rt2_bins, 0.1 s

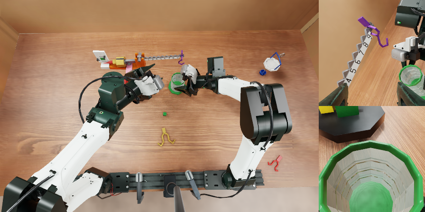R 423 -68 51, 24 82 -52, 96 -29 -1, 63. L 362 36 251, 69 -69 -23, -66 -47 -58, 51. Camera 61 25 785, 32 0 -95, -2 -100 -1

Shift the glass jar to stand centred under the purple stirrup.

0 128 128 128 128 128 128 124 128 128 128 128 128 128 117
